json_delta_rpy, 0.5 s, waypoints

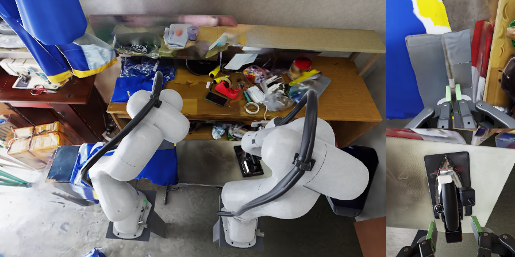R 313 -371 71, 8 2 -100, 25 -97 0, 59. L 447 212 -66, -12 -3 -99, 98 14 -13, 9. Camera -190 -46 1113, 52 3 -86, 7 -100 0

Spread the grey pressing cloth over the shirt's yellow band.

{"right": {"position": {"x": 0.0, "y": 0.0, "z": -0.1}, "grip": 0.67}, "left": {"position": {"x": 16.0, "y": 2.9, "z": -5.1}, "rotation": {"roll": 0.2, "pitch": 3.1, "yaw": 0.0}, "grip": 0.00}}
